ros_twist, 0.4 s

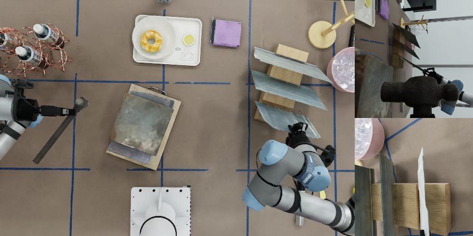R 387 -498 236, 47 -15 -87, -83 27 -50, 5. L 441 288 335, -5 -98 -17, -3 -17 98, 22. Camera 379 -41 1300, 4 -3 -100, 0 -100 2

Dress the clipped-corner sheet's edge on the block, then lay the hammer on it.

right_twist: {linear: {x: -0.026, y: 0.130, z: 0.015}, angular: {x: -0.09, y: -0.31, z: 0.04}}
right_gripper: {position: 0.000}
left_twist: {linear: {x: 0.000, y: 0.000, z: 0.000}, angular: {x: 0.00, y: -0.12, z: -0.01}}
left_gripper: {position: 0.000}
